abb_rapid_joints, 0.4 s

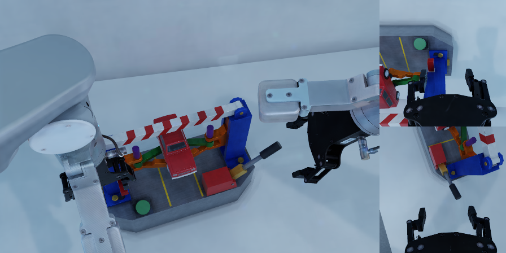R joints 114 46 -110 -98 49 43 48, 472 -112 211, 23 33 -92, 97 -10 21, 69. L joints -122 32 127 -89 -6 -33 -63, 465 183 168, 10 1 -99, -20 98 -1, 62. Camera 193 86 731, 54 -7 -84, -13 -99 0
T_ROB_R: MoveAbsJ [113.5,46.0,-110.0,-98.0,48.7,43.0,47.6], vmax, fine, tool0;
T_ROB_R: g_MoveTo 69.0;
T_ROB_L: MoveAbsJ [-122.0,31.9,127.1,-89.0,-6.4,-32.5,-62.6], vmax, fine, tool0;
T_ROB_L: g_MoveTo 61.6;

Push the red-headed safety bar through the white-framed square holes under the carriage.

T_ROB_R: g_MoveTo 70.1;
T_ROB_L: MoveAbsJ [-124.1,35.4,127.7,-91.9,-6.0,-33.3,-63.2], vmax, fine, tool0;
T_ROB_L: g_MoveTo 69.9;
